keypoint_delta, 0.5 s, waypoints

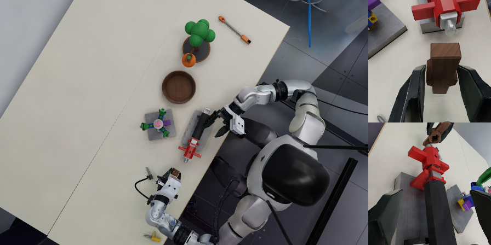R 98 973 5, -67 35 -65, -70 -60 39, 69. L -32 1005 -147, 37 63 69, 85 7 -52, 28. Camera 1083, 0 100 4, 100 0 0

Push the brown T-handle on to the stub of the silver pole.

R500500500503503499497498502 L519515499493470529509477511
